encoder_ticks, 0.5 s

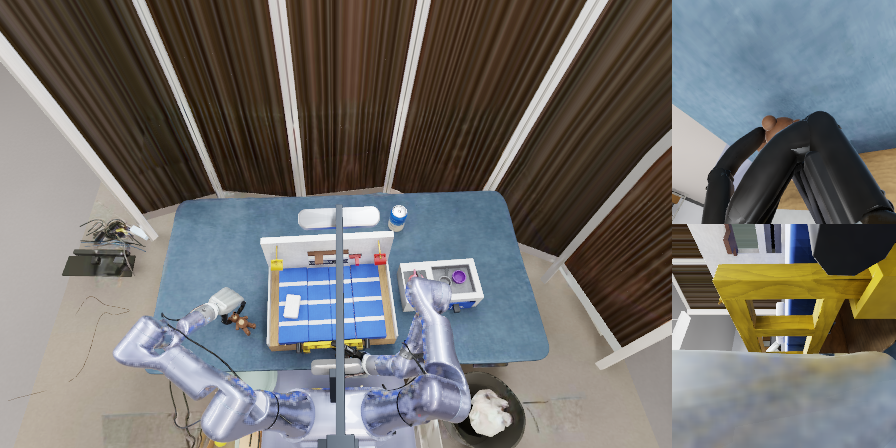R joints 81 -95 -17 -126 -25 57 -243, 209 5 100, 73 69 0, 0 0 -100, 51, tips -21 87 131, -33 128 146, -31 77 88, -46 80 76, -61 81 63. L joints -40 -64 11 -77 101 42 -15, 329 349 50, -39 -24 -89, 80 -56 -20, 30, tips 19 92 116, 42 119 139, 32 81 73, 48 82 65, 64 82 55. Camera -92 9 1389, 51 -2 -86, -3 -100 0
2971,965,1859,612,1763,2692,-713,51,-21,87,131,-33,128,146,-31,77,88,-46,80,76,-61,81,63,1592,1314,2174,1174,3201,2531,1881,30,19,92,116,42,119,139,32,81,73,48,82,65,64,82,55

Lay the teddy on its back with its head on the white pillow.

2971,965,1859,612,1763,2693,-713,58,-21,87,131,-33,128,146,-31,77,88,-46,80,76,-61,81,63,1594,1353,2155,1101,3149,2502,1950,0,19,92,116,42,119,139,32,81,73,48,82,65,64,82,55
